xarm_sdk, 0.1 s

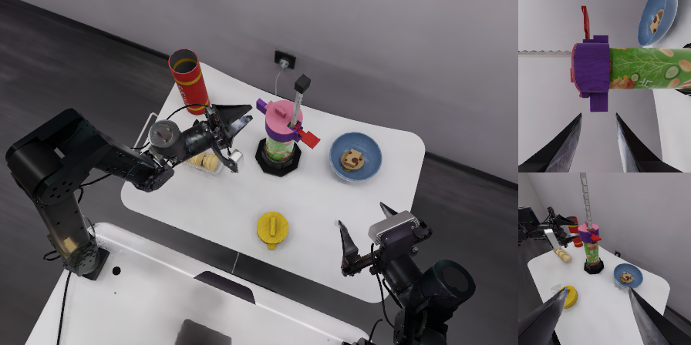R 257 -211 242, 69 64 -34, 68 -73 0, 87. L 401 79 203, 76 -65 -1, -1 0 -100, 47. Camera 75 -68 912, 28 10 -95, 34 -94 0
right.set_servo_cartesian([257.2, -210.5, 242.1, 179.9, -69.9, 43.2])
right.set_gripper_position(842)
left.set_servo_cartesian([400.7, 79.1, 202.7, -90.4, -0.2, -130.5])
left.set_gripper_position(458)

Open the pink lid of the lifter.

right.set_servo_cartesian([257.4, -210.6, 242.3, 179.8, -69.9, 43.2])
right.set_gripper_position(850)
left.set_servo_cartesian([379.7, 91.8, 209.3, -90.0, -5.4, -129.2])
